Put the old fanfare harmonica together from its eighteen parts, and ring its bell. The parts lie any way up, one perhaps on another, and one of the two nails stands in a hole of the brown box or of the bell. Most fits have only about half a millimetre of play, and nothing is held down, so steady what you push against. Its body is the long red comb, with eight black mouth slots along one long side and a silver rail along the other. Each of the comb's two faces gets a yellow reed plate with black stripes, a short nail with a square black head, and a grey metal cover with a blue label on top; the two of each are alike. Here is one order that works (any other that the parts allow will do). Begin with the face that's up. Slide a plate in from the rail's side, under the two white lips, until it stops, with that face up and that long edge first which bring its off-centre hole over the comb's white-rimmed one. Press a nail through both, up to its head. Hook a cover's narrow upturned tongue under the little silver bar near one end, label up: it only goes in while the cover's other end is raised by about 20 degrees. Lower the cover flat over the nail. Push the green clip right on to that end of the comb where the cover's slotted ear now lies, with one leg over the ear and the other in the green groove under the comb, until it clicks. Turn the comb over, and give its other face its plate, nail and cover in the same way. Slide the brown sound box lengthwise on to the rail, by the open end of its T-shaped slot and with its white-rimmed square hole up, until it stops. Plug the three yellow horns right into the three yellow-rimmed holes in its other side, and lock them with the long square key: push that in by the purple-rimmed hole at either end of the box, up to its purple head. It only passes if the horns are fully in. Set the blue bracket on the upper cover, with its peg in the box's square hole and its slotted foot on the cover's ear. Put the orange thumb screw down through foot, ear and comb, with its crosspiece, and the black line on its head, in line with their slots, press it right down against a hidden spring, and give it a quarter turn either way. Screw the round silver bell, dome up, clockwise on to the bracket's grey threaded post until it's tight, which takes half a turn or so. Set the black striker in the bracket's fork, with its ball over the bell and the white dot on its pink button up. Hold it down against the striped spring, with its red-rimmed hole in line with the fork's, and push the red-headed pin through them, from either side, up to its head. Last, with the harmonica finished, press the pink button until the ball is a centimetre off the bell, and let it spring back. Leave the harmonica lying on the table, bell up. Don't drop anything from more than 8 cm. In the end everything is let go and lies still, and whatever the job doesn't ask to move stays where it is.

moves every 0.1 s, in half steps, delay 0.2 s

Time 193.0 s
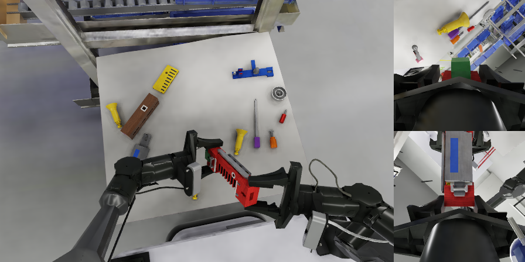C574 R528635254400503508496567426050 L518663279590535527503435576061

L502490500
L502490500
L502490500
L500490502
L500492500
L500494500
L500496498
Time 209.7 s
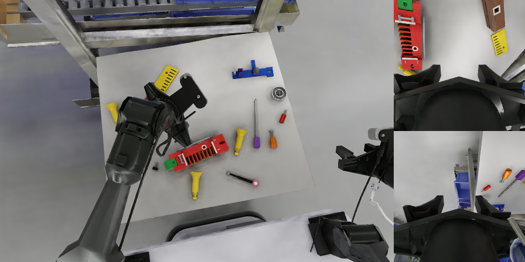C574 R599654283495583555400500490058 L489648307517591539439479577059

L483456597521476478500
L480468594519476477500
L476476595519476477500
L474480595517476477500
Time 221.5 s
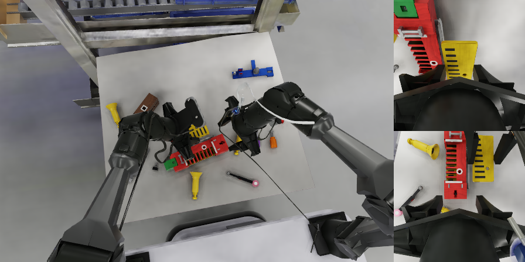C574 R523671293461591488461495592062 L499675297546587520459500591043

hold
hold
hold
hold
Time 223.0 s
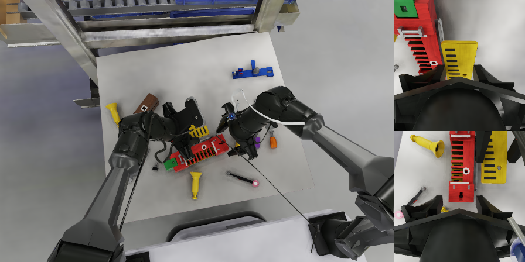C574 R522678291465592484459501591062 L499675297546587520459500591043

R500536500
R500534500
R500536500
R500532500
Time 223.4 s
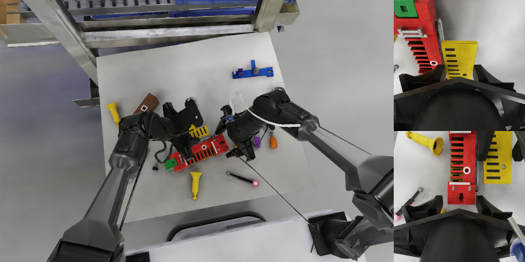C574 R522682290465592484459501591062 L499675297546587520459500591043

R502530502
R501528504498504498500
R503524505
R503522503
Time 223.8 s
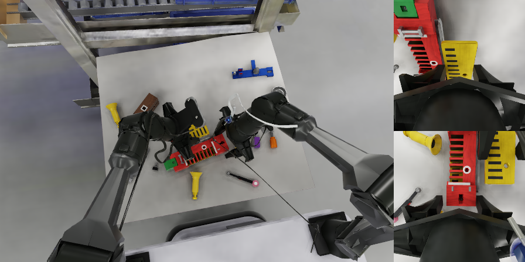C574 R521684290465592484459501591062 L499675297546587520459500591043

R504520501
R504520501
R504520501
R504518501
R502514498
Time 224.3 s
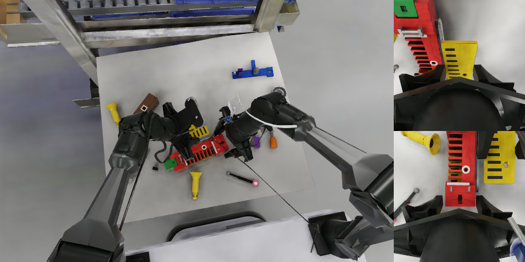C574 R521685291465592484460501592062 L499675297546587520459500591043

R502508498
R502504500
hold
hold
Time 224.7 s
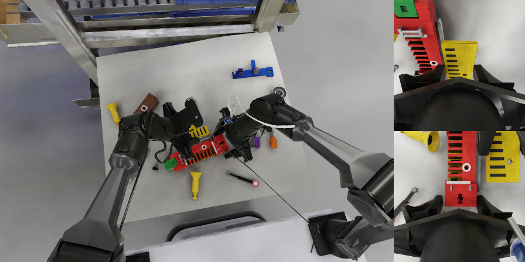C574 R521686291465592484460501592062 L499675297546587520459500591043

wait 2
R500500500500500500460
R500500500500500500460
R500500500500500500460
R500500500500500500460
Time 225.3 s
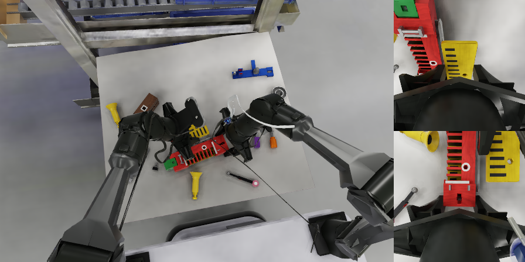C574 R521686291465592484460502592050 L499675297546587520459500591043

R500500500500500500460
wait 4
L500508502
L500516502
L498520502
L499518506
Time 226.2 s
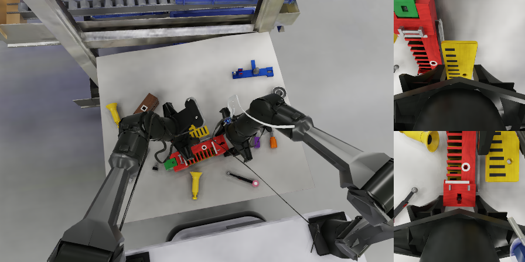C574 R521686291465592484460502592050 L499676297546587519460501592043

L502516502500502500490
L502516498
L505518495500504500490
L505518497
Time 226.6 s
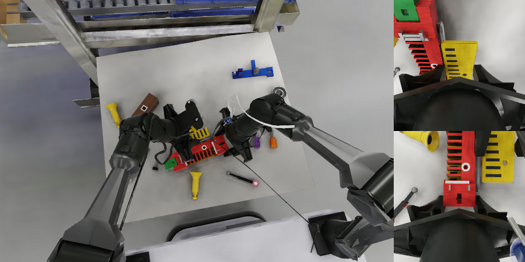C574 R521686291465592484460502592050 L500677296547586519461501592043

L502512500
L501508504
L501508504
L501506504
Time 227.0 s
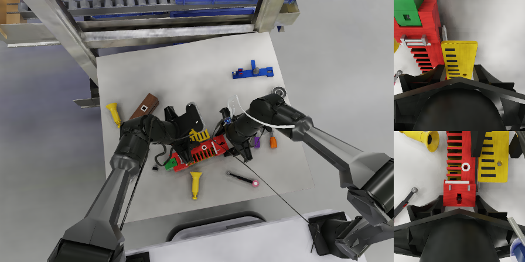C574 R521686291465592484460502592050 L500679295547586518462501593043

L501506504
L501506504
L502506502
L502504500
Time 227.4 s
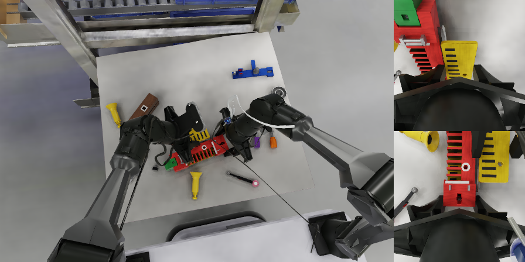C574 R521686291465592484460502592050 L500679296547586519462501592043

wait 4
L501502496
L504504493
L506504489
L506500489
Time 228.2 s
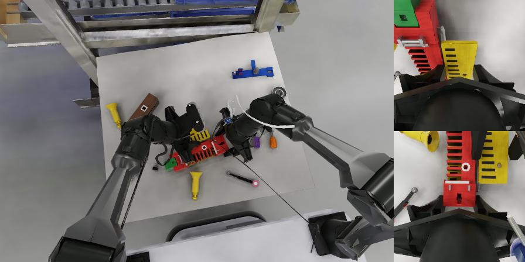C574 R521686291465592484460502592050 L500680296547586518462501592043

L506498489
L508500490
L506504489
L507508487
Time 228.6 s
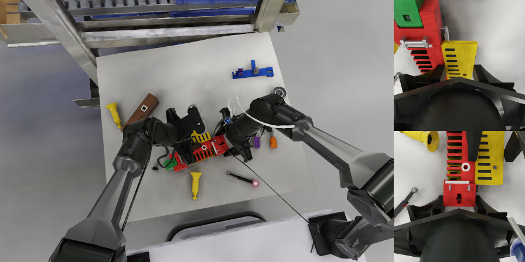C574 R521686291465592484460502592050 L501680295547586519462500592043

L506506483
L508506481494500499490
L509506477494500499490
L511506476492500498490
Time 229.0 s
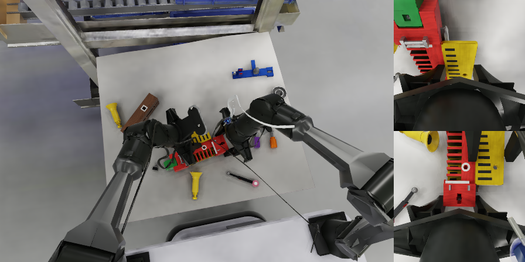C574 R521686291465592484460502592050 L501680295546586521461498592043

L510506473492502498490
L510506471494502501490
L510506473494502501490
L509506475492502500490
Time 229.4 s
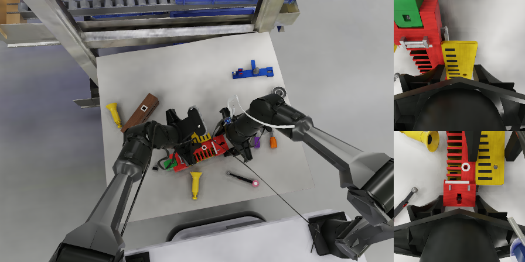C574 R521686291465592484460501592050 L501680295546586523461497592043

L509506475492504500490
L509506475492504500490
L509506475492504500490
L509506477492504500490
L509506479492504498490
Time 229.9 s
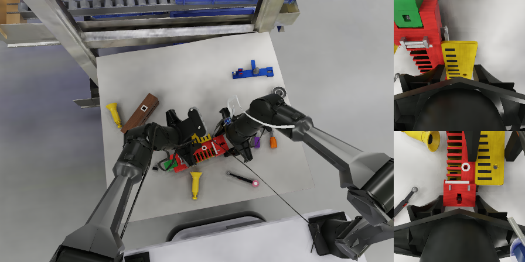C574 R521686290466592483459501591050 L501680294546586523460496592043

L508506481492504498490
L508504483494504499490
L507504485494504499490
L504504493
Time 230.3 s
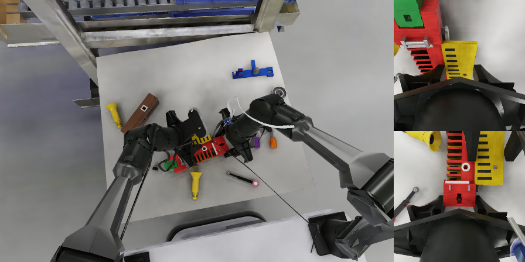C574 R522686290466592483459502591050 L501680293546586521460498592043

L498502510
L495502515
L495500513
L495500513
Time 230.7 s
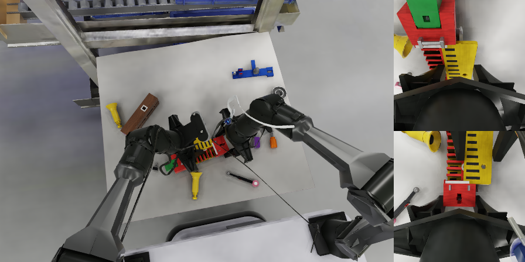C574 R522686290466592483460502592050 L503680290547586518463501593043

L495500513
L496502511
L496500509
L496500509
L496500509
L500500502502498500514
L503498497502498500507
L504498491502496500505
L508498483
L509498475
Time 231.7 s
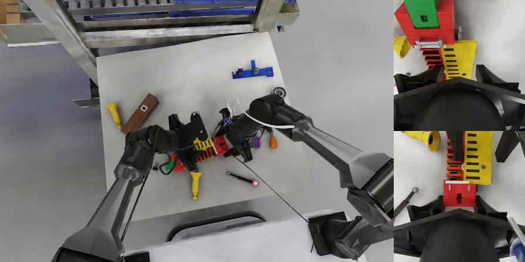C574 R521686290466592483460502592050 L503680290547586519462500593050

L513498470
L513498470
L508498471
L504498472
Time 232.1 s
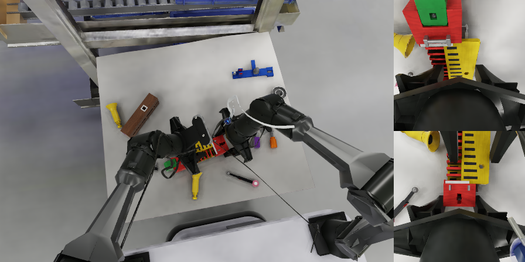C574 R521686290465592484460501592050 L504680288547586521462499593049

L502494474
L501492476
L501492478498500502500
L500494480
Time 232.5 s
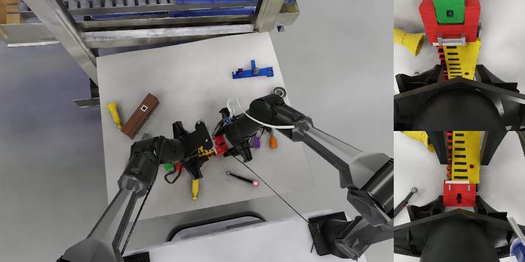C574 R521686291465592484460501592050 L506681286547586521462499592049

L497494487
L494492491
L493492492
L493494492
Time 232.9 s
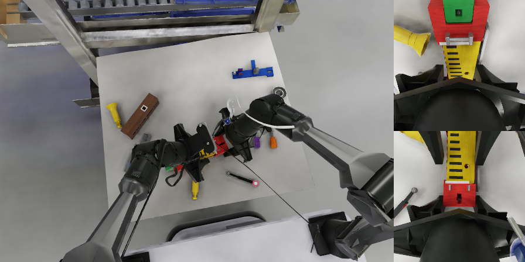C574 R521686291465592484460501592050 L506681284547586520462499593049

L495494493
L495496495
L497496497
hold
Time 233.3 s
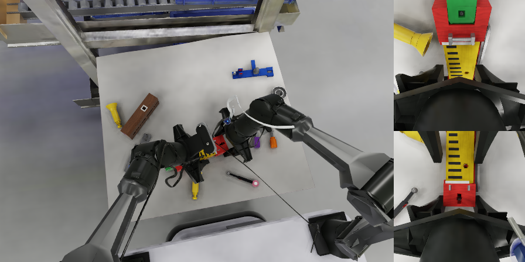C574 R521686290465592484460501592050 L506680284547586520462499592049

hold
hold
L498500500498500500509
L498500502498500500509
L497500503500500500505
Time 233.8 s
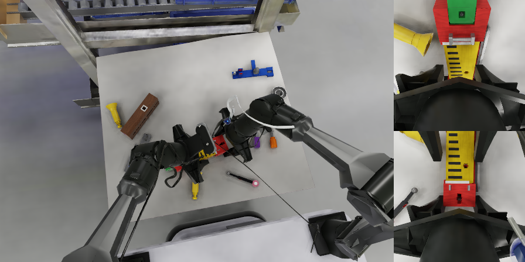C574 R521686290465592484460501592050 L506680283547586519462500592053

L498500508
L498500508
L498498508
L498498508
L499500506
L499500506
L499500506
L499498506
L501498506
L501500506
L501500504
hold
L498488502
L494478501
L487462495500498500500
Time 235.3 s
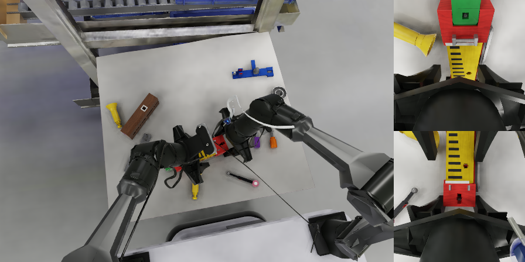C574 R521686290465592484460501592050 L506680283547586518463501593058

L479448491500494500500
L463452490503480503500
L449466489505466505500
L441484489507458506500
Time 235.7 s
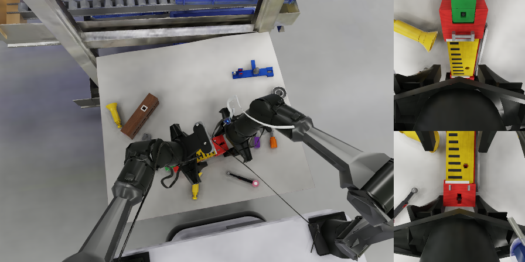C574 R521686290465592484460501592050 L503673282546587520460500592058

L437500491507452506500
L438506493512452503500
L438506495514450501500
L439506497516452499500
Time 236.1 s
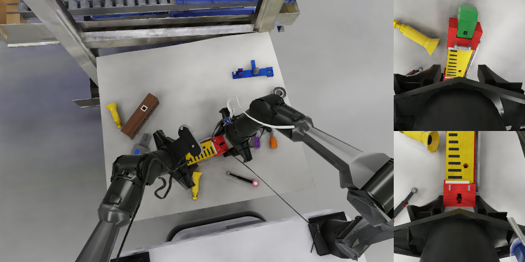C574 R521686290465592484460501592050 L494671279537587531440496580058

L439506499519452498500
L441508498521454496500
L441508498524454495500
L446506497526456491500
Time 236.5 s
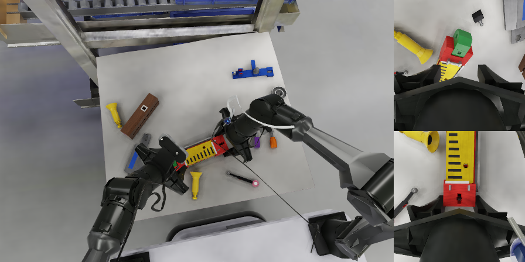C574 R521686291465592484460501592050 L485672276528585545422493562058

L447506497529458490500
L452506496532462486500
L456504495534464485500
L465506492535468481500
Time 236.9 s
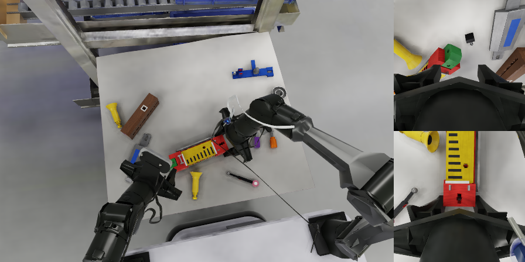C574 R521686291465592484460501592050 L477675272520578559409492541058

L473506494533472480500
L482502500528480485500
L488502510522488490500
L494504517518492494500
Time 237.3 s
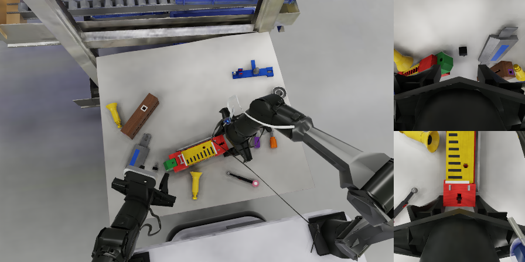C574 R521686291465592484460501592050 L473677268517569571403498525058

L498506520515496495500
L500510518515498497500
L501512516513502499500
L503512517513502499500
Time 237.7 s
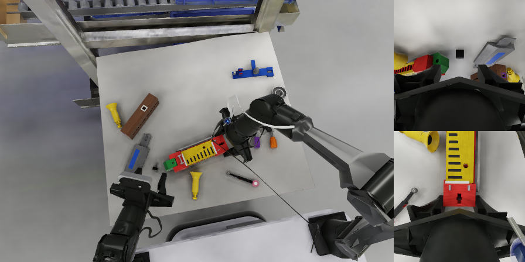C574 R521686291465592484460501592050 L471679269515565575402501518058

L505508515512504501500
L507502516512504501500
L507496514510504502500
L505494513510504502500
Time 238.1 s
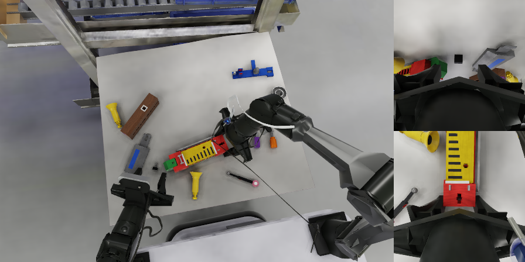C574 R521686291465592484460501592050 L471681269515563576402502518058

L506494511510504502500
L506494511510506502500
L506494511508504502500
L506494509506504501500
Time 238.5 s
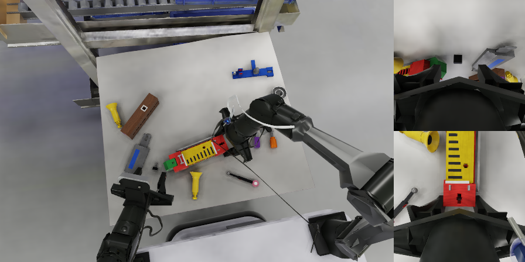C574 R521686291465592484460501592050 L471681270515563577402501518058

L503496507
L501496504
L502496502
hold
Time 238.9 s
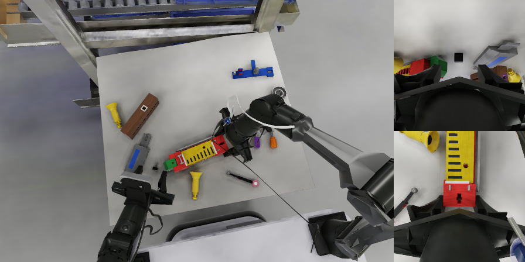C574 R521686291465592484460501592050 L472681271516561578402500520058

hold
L500506502500502498471
L501514504500502498471
L503518505500502498484
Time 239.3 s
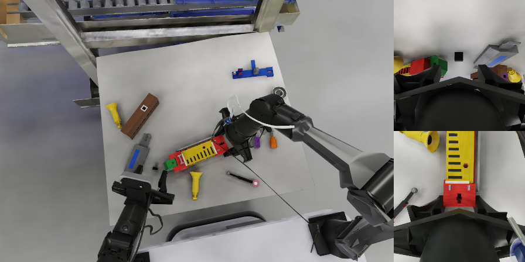C574 R521686291465592484460501592050 L472681271516561578402501520046

L501520504
L499514506
L499514506
L497514505
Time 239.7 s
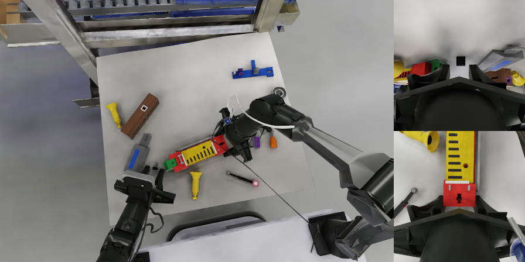C574 R521686291465592484460501592050 L473684272518561578402501522030

L497514505500500500500
L497510503
L496504501
hold
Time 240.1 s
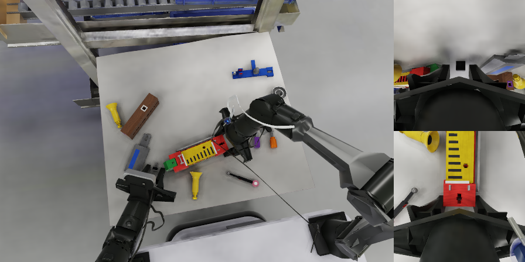C574 R521686291465592484460501592050 L473686273518561577402501522030

hold
hold
L496502499500498500471
L496502499500498500471
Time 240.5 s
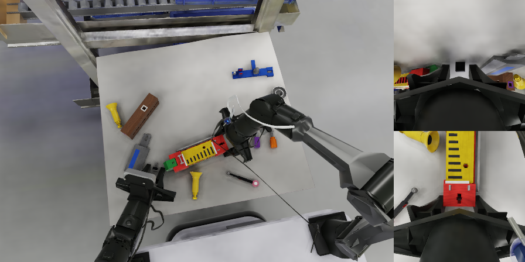C574 R521686291465592484460501592050 L473686273518561577403501522030

L498500500500498500484
L498500500500498500487
L498502500500498500487
L500500500500500500487
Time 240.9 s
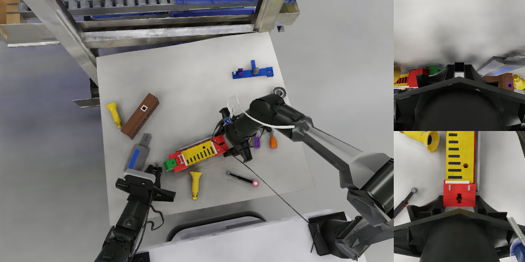C574 R521686291465592484460501592050 L472686273518560578402501521014

hold
L500468502498498498490
L499436504499494494490
L497426512497484483490
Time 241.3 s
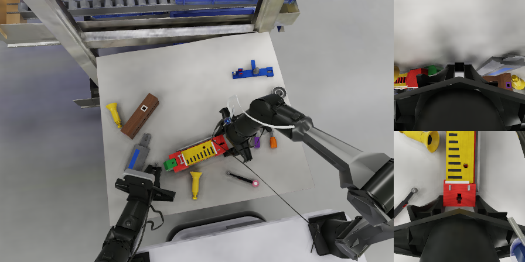C574 R521686291465592484460501592050 L472686272517561578402502521014

L496432520495476474490
L497448522490472469490
L499456522489470465490
L502462521489470463490
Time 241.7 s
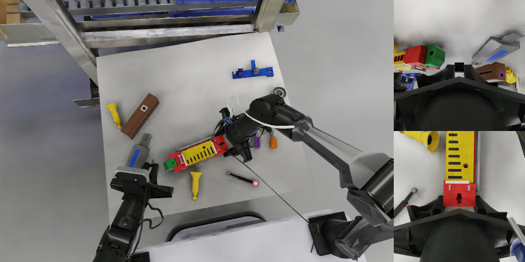C574 R521686291465592484460501592050 L471677275515562577401512509014

L504464519489470463490
L506466518488470463490
L508470518488472461490
L513474517486472460490
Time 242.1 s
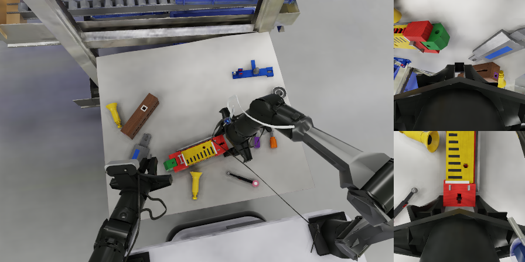C574 R521686291465592484460501592050 L471672277513564576405531490014

L513478515486472462490
L515480515484472462490
L517482514483472464490
L520484512483474466490
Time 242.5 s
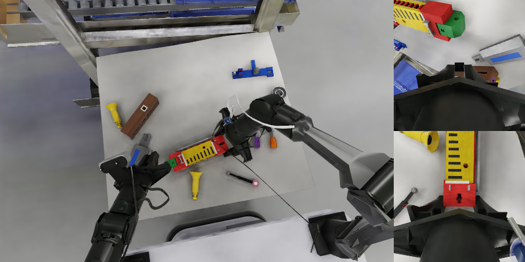C574 R521686291465592484460501592050 L473669280514567573418550471014

L520484512481474463490
L522486511481476465490
L525486509479476463490
L527488510479476463490
